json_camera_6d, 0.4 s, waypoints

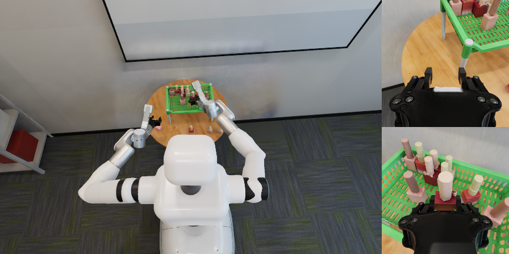R 18 -180 1412, -35 -35 87, 89 -41 19, 31. L -210 -51 1347, 20 -44 88, 97 18 -13, 38. Camera 1340, -2 -48 -88
{"right": {"position": [0.018, -0.180, 1.412], "rotation": [-0.293, -0.840, -0.456, 0.891, -0.413, 0.189], "gripper": 0.031}, "left": {"position": [-0.210, -0.051, 1.347], "rotation": [0.106, -0.879, -0.465, 0.975, 0.184, -0.127], "gripper": 0.038}}

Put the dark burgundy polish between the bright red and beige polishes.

{"right": {"position": [0.049, -0.073, 1.355], "rotation": [-0.044, -0.901, -0.432, 0.999, -0.051, 0.005], "gripper": 0.000}, "left": {"position": [-0.210, -0.051, 1.347], "rotation": [0.105, -0.879, -0.465, 0.975, 0.184, -0.127], "gripper": 0.037}}
